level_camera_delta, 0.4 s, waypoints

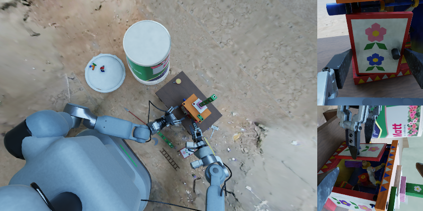R 182 936 38, -30 36 88, -9 -93 35, 100. L 153 994 110, 84 26 47, 49 1 -87, 68. Camera 1205, 0 99 14, 100 0 0

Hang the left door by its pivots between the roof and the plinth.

R500500500500500500501 L506500502500475500459
